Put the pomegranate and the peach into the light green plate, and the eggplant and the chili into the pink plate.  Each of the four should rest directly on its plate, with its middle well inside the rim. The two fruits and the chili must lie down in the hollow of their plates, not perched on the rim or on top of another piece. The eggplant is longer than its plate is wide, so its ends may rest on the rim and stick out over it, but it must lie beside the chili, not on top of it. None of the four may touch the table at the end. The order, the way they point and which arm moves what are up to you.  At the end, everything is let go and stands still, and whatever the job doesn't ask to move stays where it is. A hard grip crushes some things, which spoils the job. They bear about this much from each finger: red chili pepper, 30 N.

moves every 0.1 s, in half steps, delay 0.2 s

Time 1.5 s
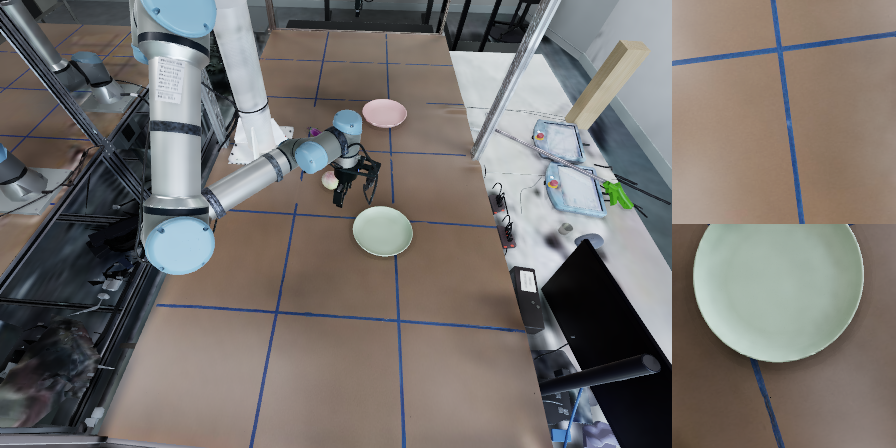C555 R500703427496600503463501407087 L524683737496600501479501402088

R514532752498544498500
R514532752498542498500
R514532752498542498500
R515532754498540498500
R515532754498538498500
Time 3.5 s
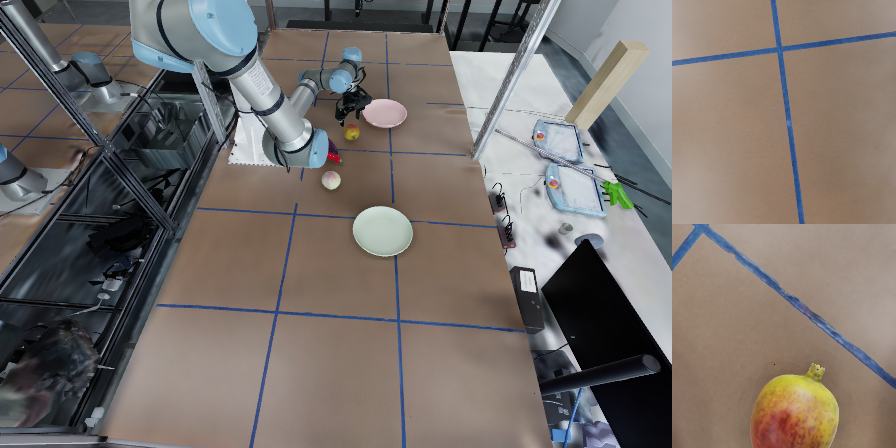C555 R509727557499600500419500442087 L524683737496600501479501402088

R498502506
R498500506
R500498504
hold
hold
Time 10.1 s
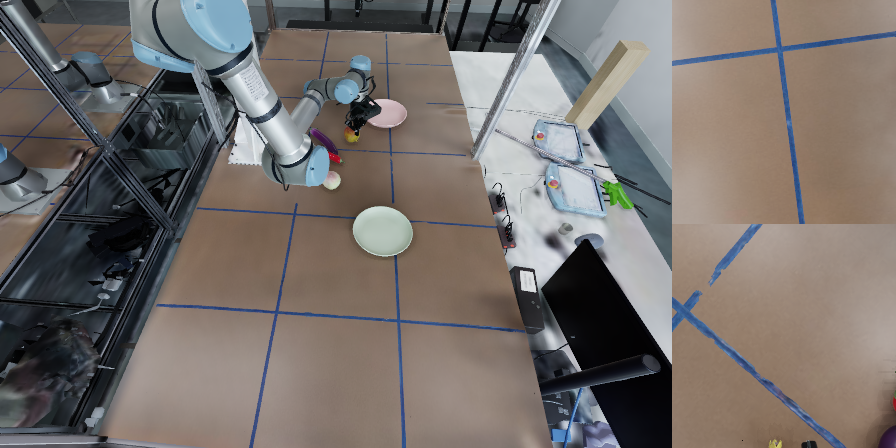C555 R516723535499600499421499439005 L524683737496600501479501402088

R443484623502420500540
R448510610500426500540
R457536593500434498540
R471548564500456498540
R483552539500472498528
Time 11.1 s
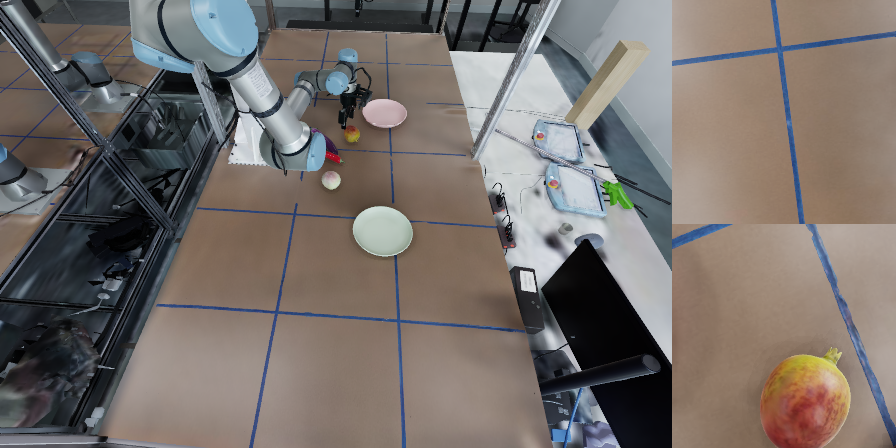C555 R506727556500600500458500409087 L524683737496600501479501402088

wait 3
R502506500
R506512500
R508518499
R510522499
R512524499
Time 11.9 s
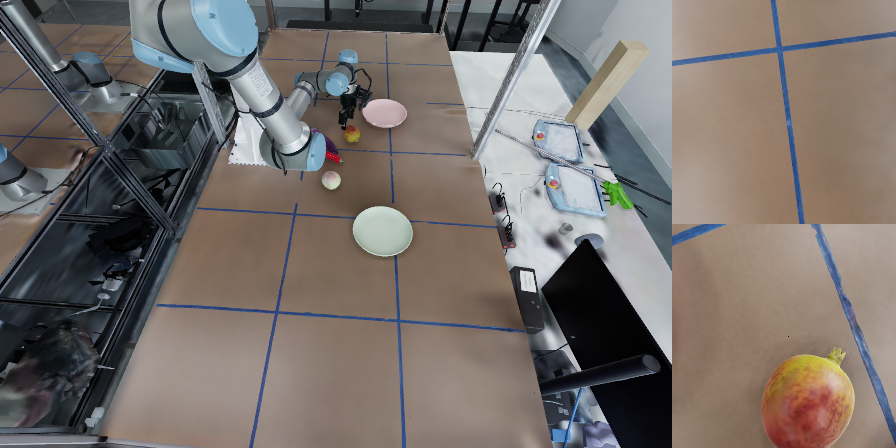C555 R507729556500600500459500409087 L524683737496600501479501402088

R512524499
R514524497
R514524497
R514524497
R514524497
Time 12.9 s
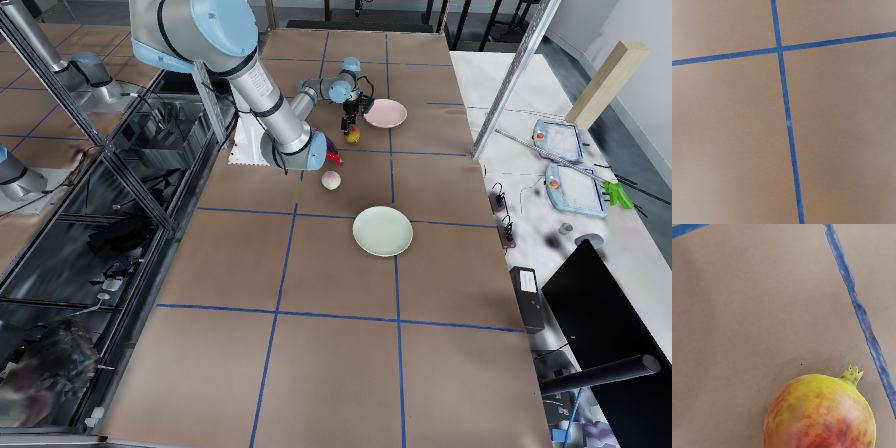C555 R510736556500600500459500409087 L524683737496600501479501402088

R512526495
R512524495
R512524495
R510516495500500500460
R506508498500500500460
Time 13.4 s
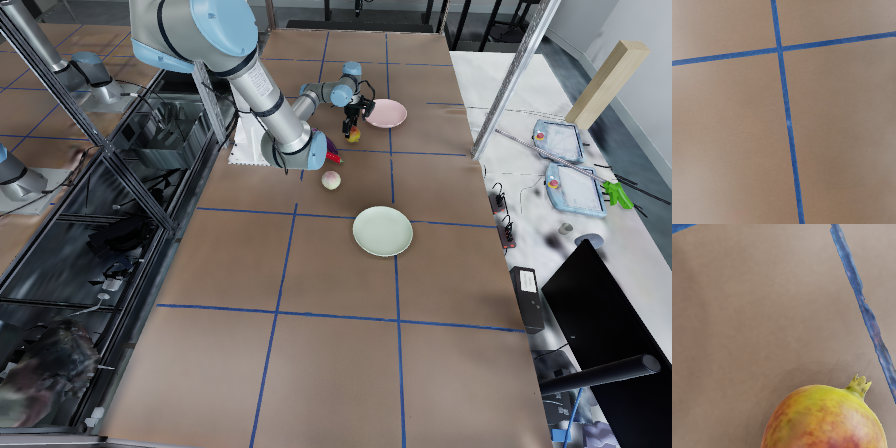C555 R511740555500600500459500409087 L524683737496600501479501402088

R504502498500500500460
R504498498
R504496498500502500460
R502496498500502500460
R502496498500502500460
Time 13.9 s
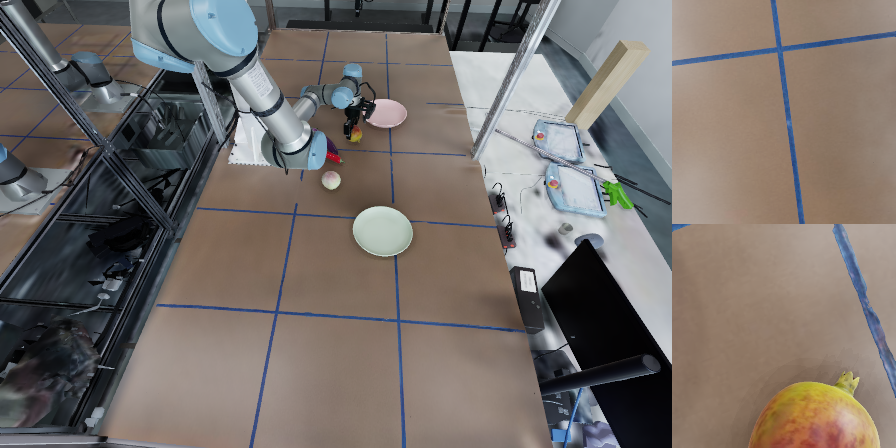C555 R512741555500600500459500409071 L524683737496600501479501402088

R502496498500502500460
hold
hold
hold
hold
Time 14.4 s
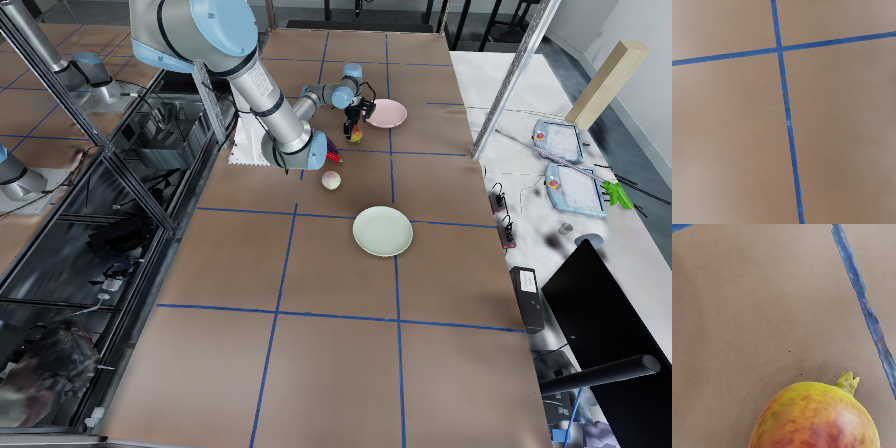C555 R512741555500600500458500409071 L524683737496600501479501402088

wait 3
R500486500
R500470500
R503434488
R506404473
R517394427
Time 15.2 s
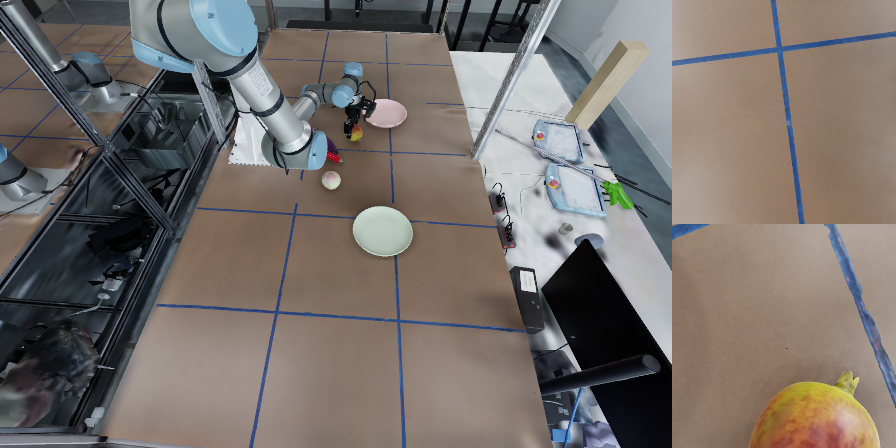C555 R512739555500600500458500409071 L524683737496600501479501402088

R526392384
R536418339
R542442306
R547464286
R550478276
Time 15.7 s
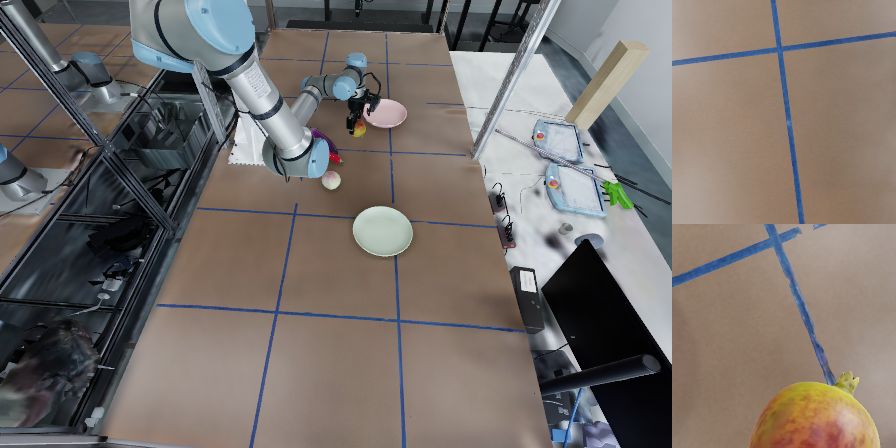C555 R515725543500600500458500409071 L524683737496600501479501402088

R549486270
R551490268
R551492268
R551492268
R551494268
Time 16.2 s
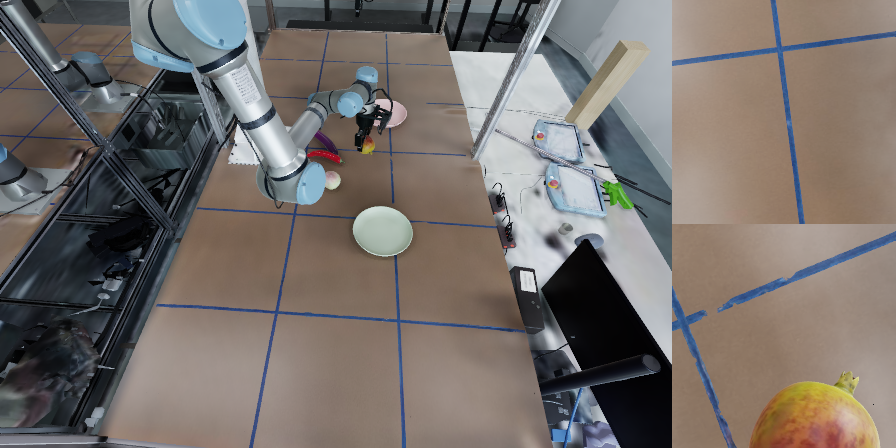C555 R523722509500600499458499409071 L524683737496600501479501402088

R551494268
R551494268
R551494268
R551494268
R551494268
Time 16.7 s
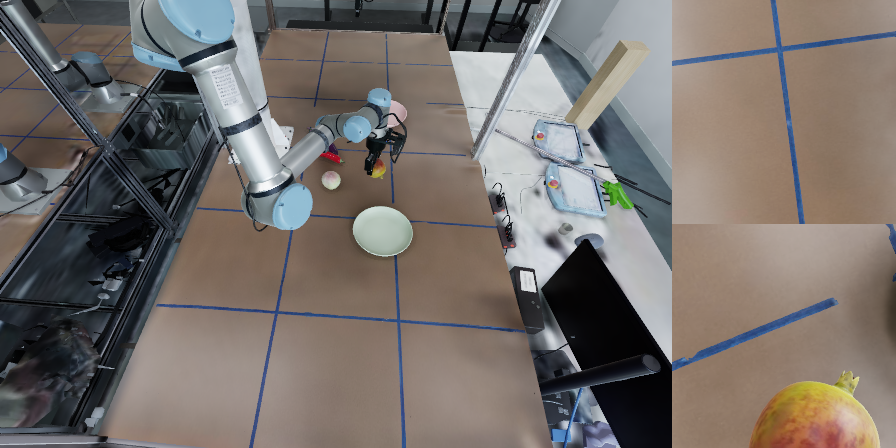C555 R531721474500600500458499409071 L524683737496600501479501402088

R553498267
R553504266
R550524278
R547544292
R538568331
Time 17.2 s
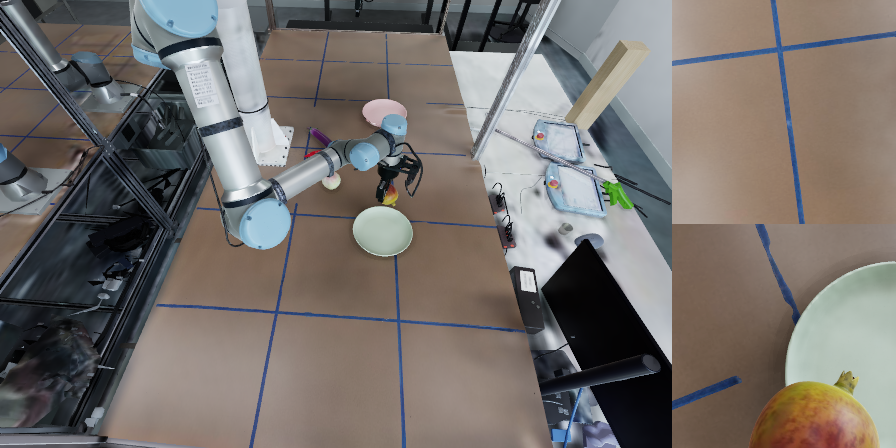C555 R539720439500600500458500409071 L524683737496600501479501402088

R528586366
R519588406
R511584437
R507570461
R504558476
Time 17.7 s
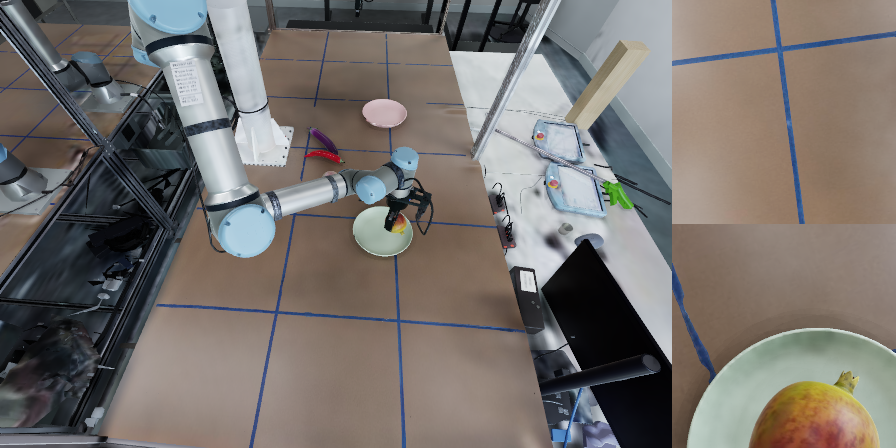C555 R544730415500600500458500409071 L524683737496600501479501402088

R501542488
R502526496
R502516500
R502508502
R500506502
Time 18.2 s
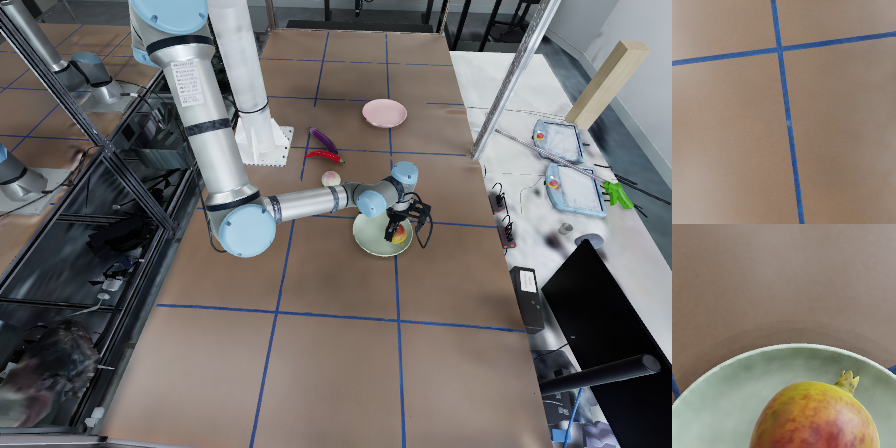C555 R545738411500600500458500409071 L524683737496600501479501402088

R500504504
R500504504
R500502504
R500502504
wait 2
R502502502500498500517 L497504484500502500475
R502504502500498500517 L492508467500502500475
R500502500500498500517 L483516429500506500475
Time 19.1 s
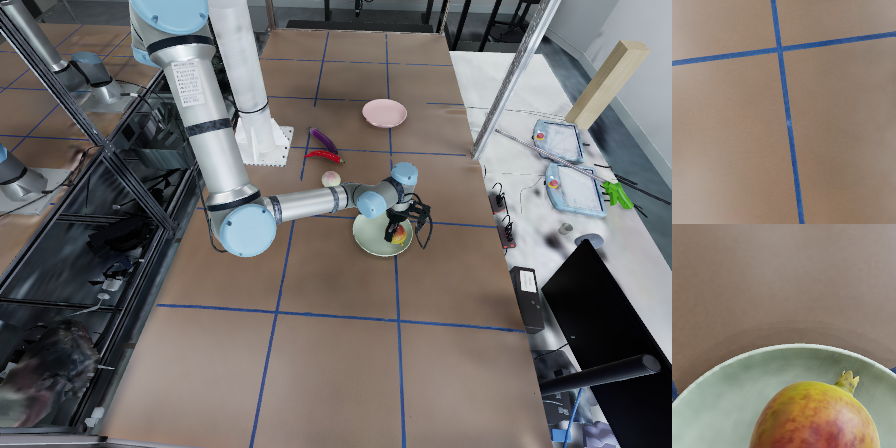C555 R545738411500600500458500409071 L524683737496600501479501402088

R500498500500500500517 L474524396500508500490
R500482500500500500516 L463534352500512500490
R500466500 L455542321500516500500
R490428501500498500500 L447548295498522498500
R478396500 L444550282498524498500
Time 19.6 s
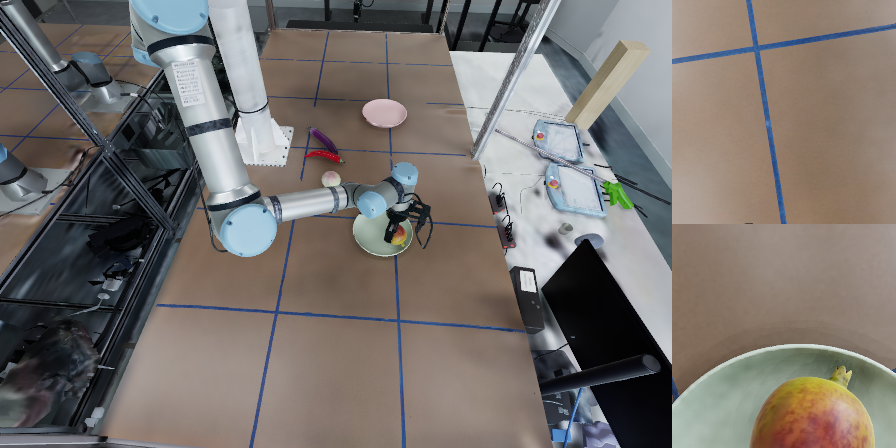C555 R545738411500600500458500409087 L522686725496600502476501403063

R438370503500488500500 L441552272498528498500
R400354505500478500500 L439552268498530498500
R368366508500472500500 L439554266498532498500
R348380509500470500500 L437554266498534498500
R352404509502474500500 L439554264498534498500
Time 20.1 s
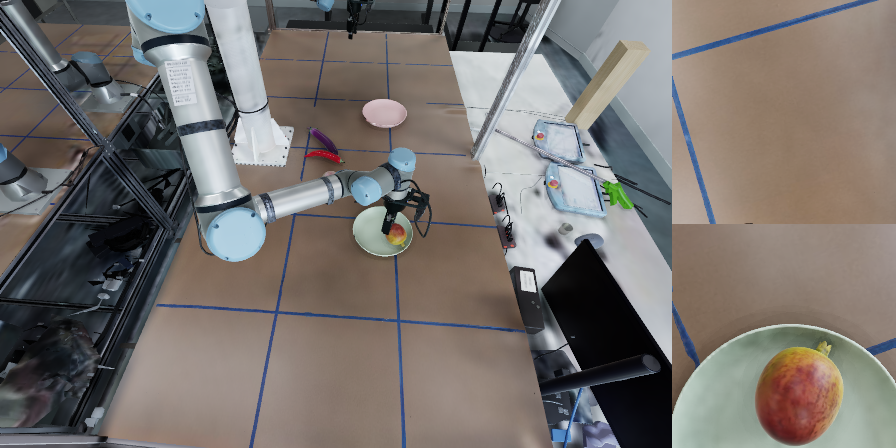C555 R539723412500600500462500407087 L514694693497600502463501407063

R360426510500480500500 L439552264498536498500
R388446508500488500500 L439552264498536498500
R412460506500492500500 L439552264498536498500
R442474504 L439552264498536498500
R464484503 L439554264498536498500
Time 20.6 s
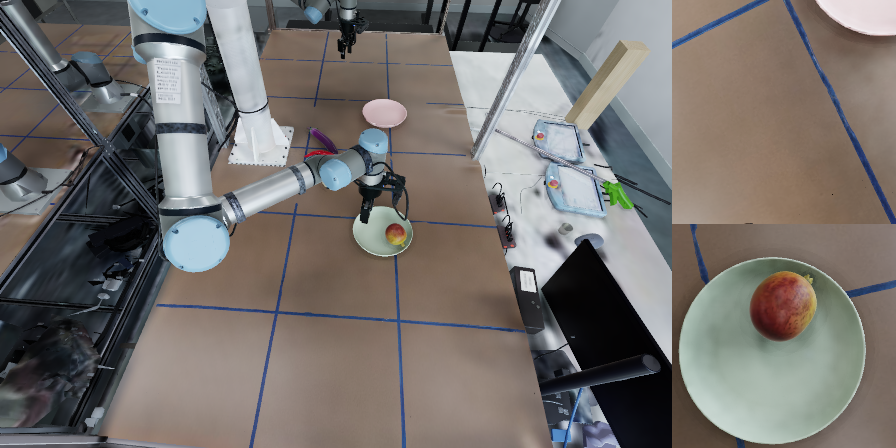C555 R518709413500600500474500404087 L505702658498600502447501415063

R480492501 L437554264498536500500
R490496501 L437552264498534500500
R496498500 L437554266498534500500
L437554266498532500500
L439554266498530498500
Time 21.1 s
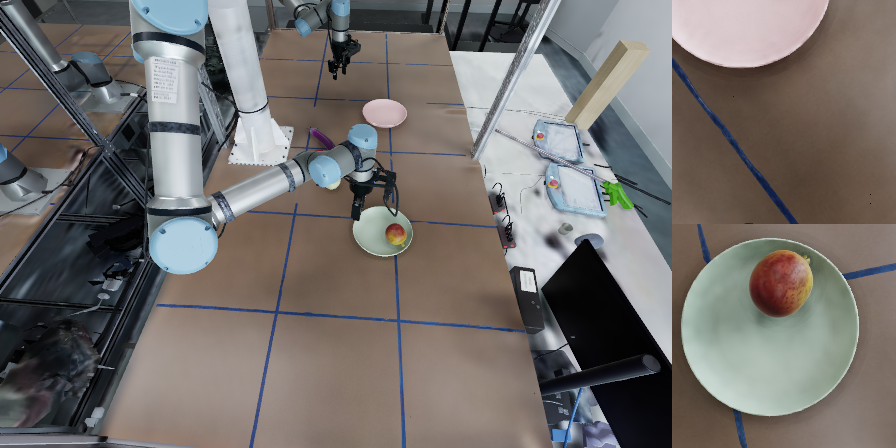C555 R513707414500600500475500403087 L497710623499600501432500426063

L439554266498528498500
L439554266500526498500
L439556266500524498500
L439560274500518500500
L442564284500514500500
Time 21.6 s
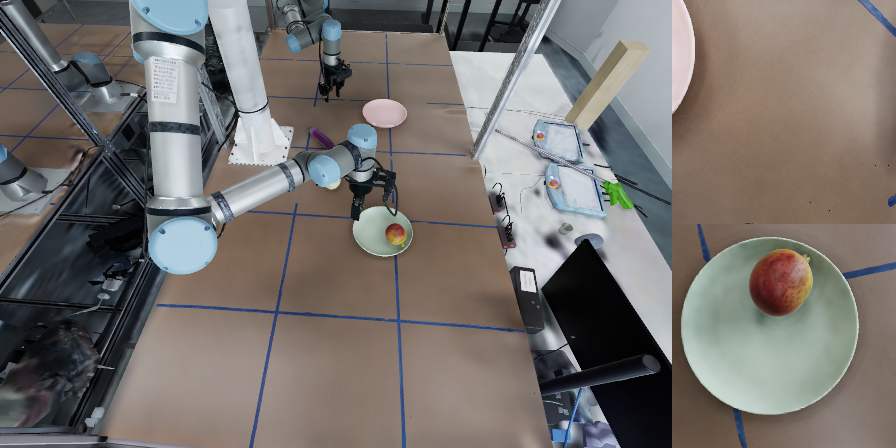C555 R512707414500600500475500403087 L488718588500600500422500438063

L450570315500508500500
L456574343
L470568386
L478562419
L486544451
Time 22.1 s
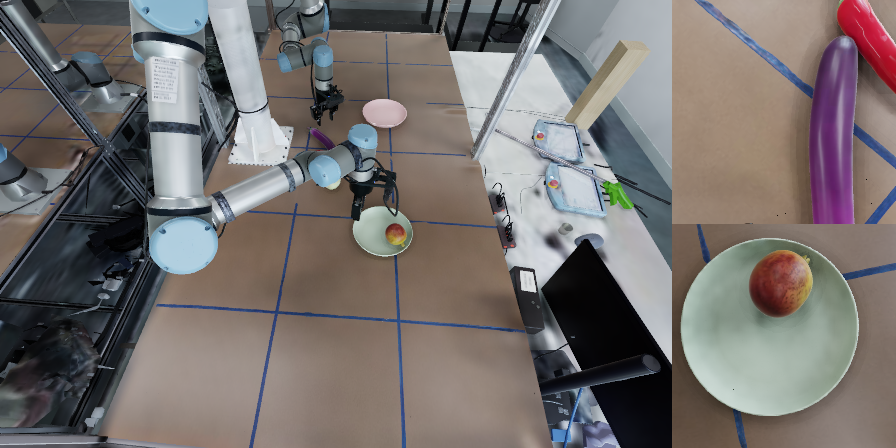C555 R513707414500600500475500403087 L480728558500600500418500443063

L492528473
L495516484
L497508492
L498504494
L498502496
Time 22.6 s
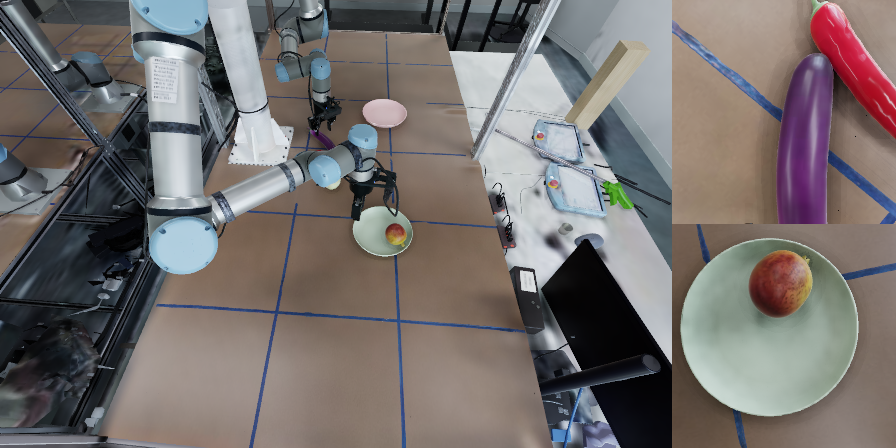C555 R513707413500600500475500403087 L478735551500600500418500443063

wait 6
L504506498
L506510496
L508516493
L509520491
L511522491
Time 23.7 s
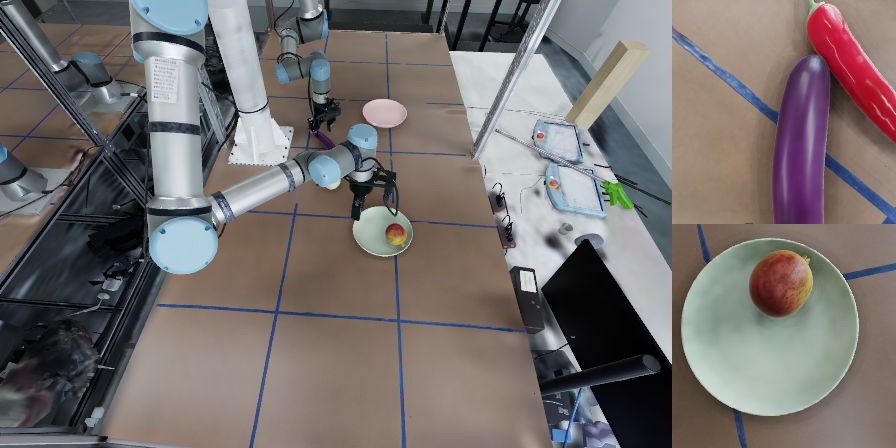C555 R513707414500600500475500403087 L478736550500600500418500443063

L511522491
L513522491
L511522491
L511522491
L511524491
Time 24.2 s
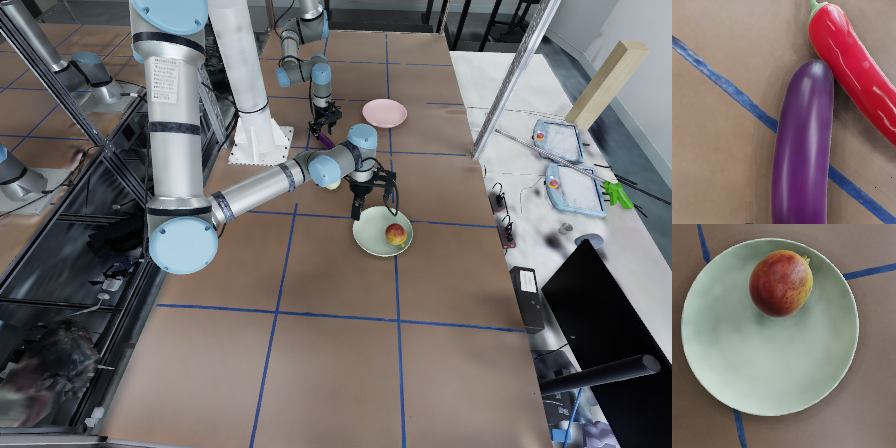C555 R513707414500600500475500403087 L479739548500600500418500443063

L511524491
L511524489
L511524491
L511522491
L510516493500500500460
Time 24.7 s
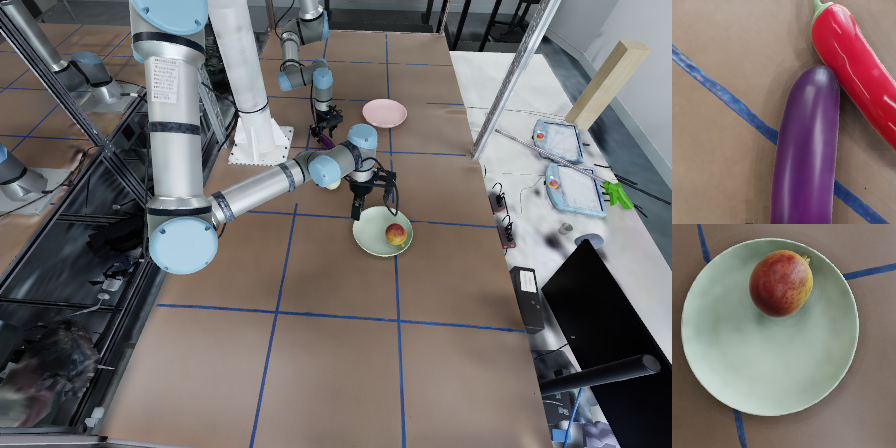C555 R513707414500600500475500403087 L480743547500600500418500443063

L508508495500500500460
L506502498500500500460
L504498500
L504498500500500500460
L504498502500500500460
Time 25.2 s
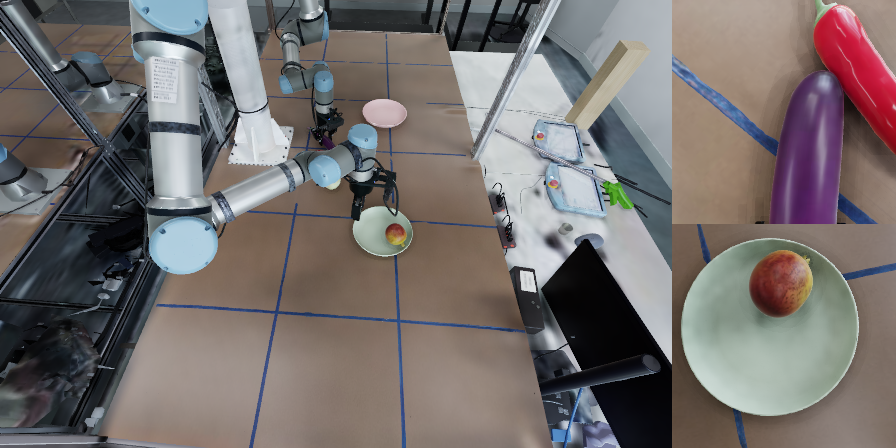C555 R513707414500600500475500403087 L481745546500600500418500443044

L504498502500500500462
L504498502500500500462
L504498502500500500462
hold
hold
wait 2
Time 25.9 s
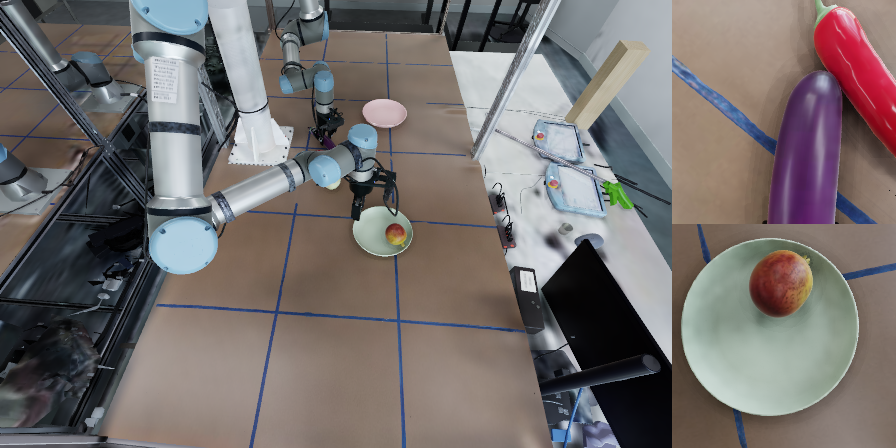C555 R513707414500600500475500403087 L481745546500600500418500443039

hold
L498482500
L498464500
L511428509
L526398520
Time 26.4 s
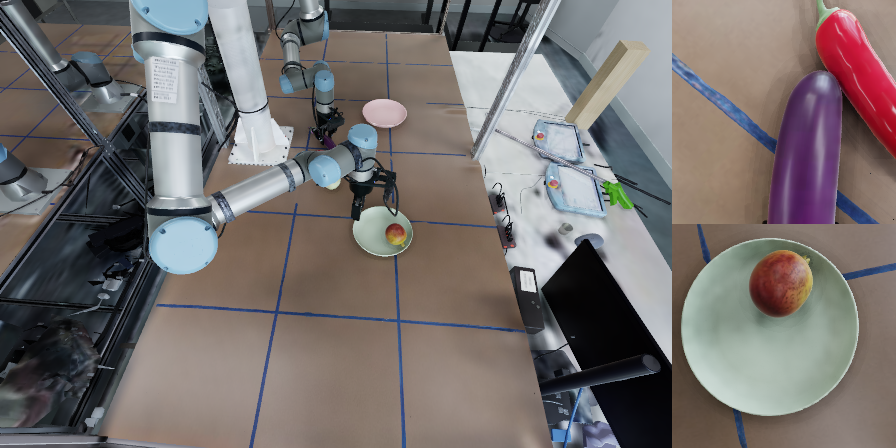C555 R513707414500600500475500403087 L482744546500600500418500443039

L568390551
L604394583
L642420610
L668444630
L683464643
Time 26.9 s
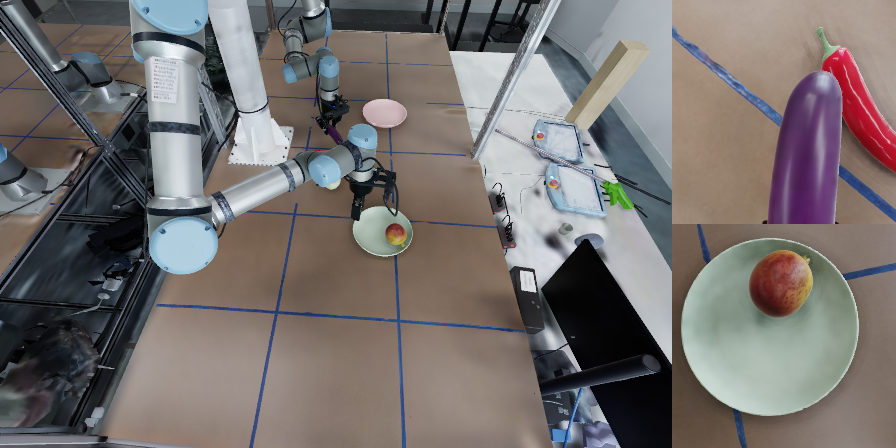C555 R513707414500600500475500403087 L489730551500600500418500443039

L691478648
L695486650
L698492654
L698494654
L698494656
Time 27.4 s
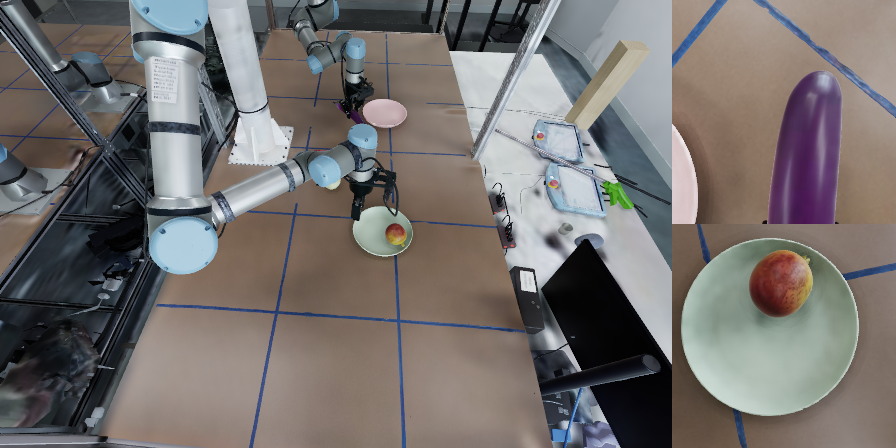C555 R513707414500600500475500403087 L516724571500600500418500443039

L694504652
L687514647
L662536629
L638556610
L602564579
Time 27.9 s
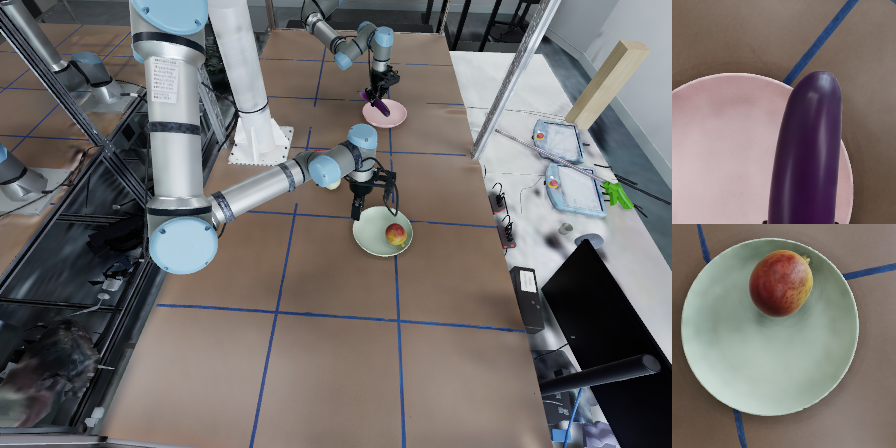C555 R513707414500600500475500403087 L545724593500600500418500443039

L572570555
L545562535
L528554522
L517538513
L508526505
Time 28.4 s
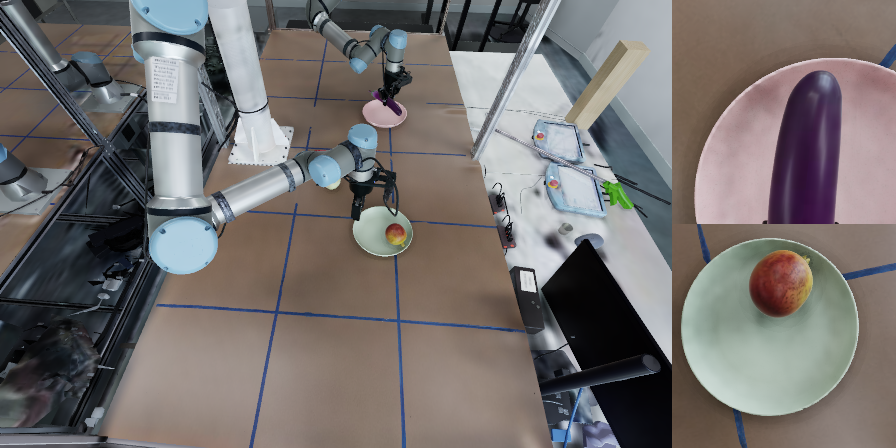C555 R513707414500600500475500403087 L560733605500600500418500443039

L504516502
L502510500
L500506498
L500504498
L498504498
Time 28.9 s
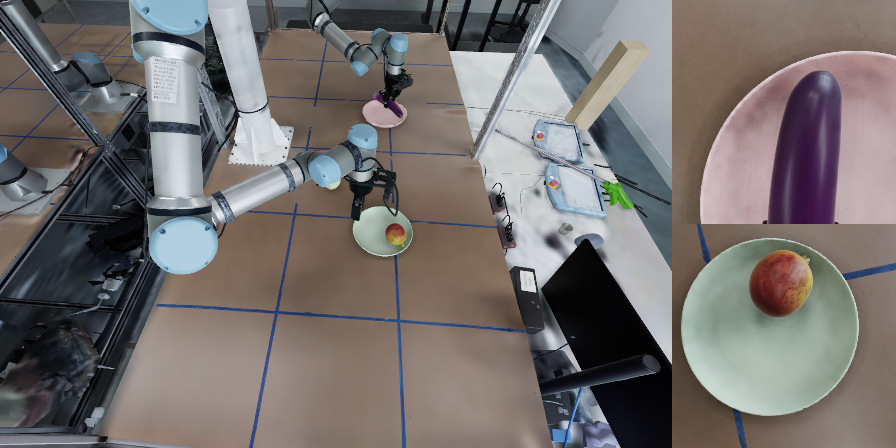C555 R513707414500600500475500403087 L562736607500600500418500443039

L498504498
L498504498
L498504498
L498504498
L498504498
L498504498
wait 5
